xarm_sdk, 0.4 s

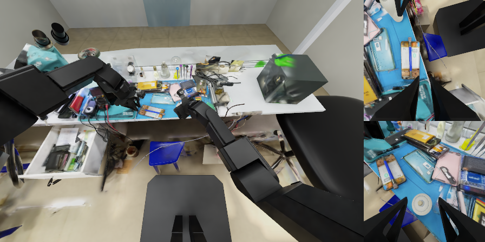R 606 41 50, 55 52 -65, 68 -73 -1, 65. L 559 249 111, -7 -30 -95, -97 24 0, 22. Base. Camera 220 25 574, 50 0 -87, 0 -100 0
right.set_servo_cartesian([605.8, 40.5, 50.2, -179.5, -49.7, 42.6])
right.set_gripper_position(554)
left.set_servo_cartesian([558.7, 248.7, 111.3, -180.0, -17.8, -104.0])
left.set_gripper_position(190)
base.move(0.0, 0.0, 0.0)

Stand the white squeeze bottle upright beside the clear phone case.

right.set_servo_cartesian([602.0, 35.2, 64.9, -179.8, -49.0, 43.2])
right.set_gripper_position(559)
left.set_servo_cartesian([558.6, 248.7, 111.1, -179.9, -17.8, -103.9])
left.set_gripper_position(204)
